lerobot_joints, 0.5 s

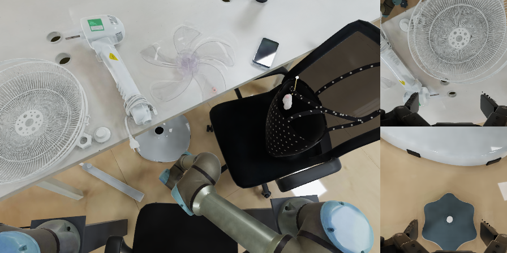R joints 136 37 33 -3 103 29, 279 17 19, 42 12 -90, 26 -96 0, 88. L joints 72 -128 113 -102 -83 -15, 363 442 1166, 47 -1 -88, 1 100 0, 87. Camera 69 -2 1510, 36 -7 -93, -9 -100 4
{"right_j1.pos": 135.8, "right_j2.pos": 36.8, "right_j3.pos": 33.0, "right_j4.pos": -3.1, "right_j5.pos": 102.6, "right_j6.pos": 28.7, "right_grip.pos": 100, "left_j1.pos": 72.4, "left_j2.pos": -127.7, "left_j3.pos": 112.9, "left_j4.pos": -102.5, "left_j5.pos": -82.9, "left_j6.pos": -14.9, "left_grip.pos": 100}

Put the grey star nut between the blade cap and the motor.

{"right_j1.pos": 134.5, "right_j2.pos": 39.7, "right_j3.pos": 26.9, "right_j4.pos": 0.3, "right_j5.pos": 101.7, "right_j6.pos": 27.6, "right_grip.pos": 52, "left_j1.pos": 72.4, "left_j2.pos": -127.7, "left_j3.pos": 112.9, "left_j4.pos": -102.5, "left_j5.pos": -82.9, "left_j6.pos": -14.9, "left_grip.pos": 100}
